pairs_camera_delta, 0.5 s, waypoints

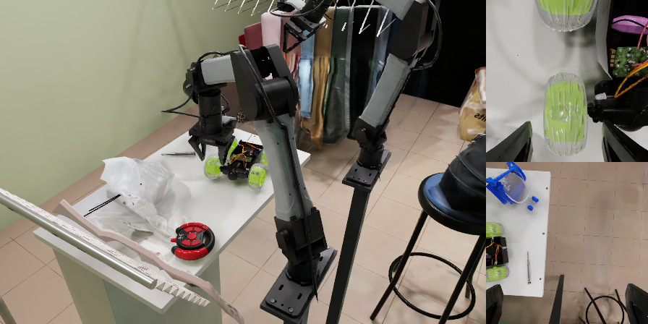R 145 -338 1124, -40 59 70, 50 -49 71, 98. L -81 -12 1064, 0 82 57, 93 21 -30, 57. Camera 670, 0 -82 -58

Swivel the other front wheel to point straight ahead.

R: position x=+0 y=+0 z=+0 | L: position x=+39 y=-77 z=-61 rotation rx=+13.1 ry=+3.5 rz=-4.1 grip=+9
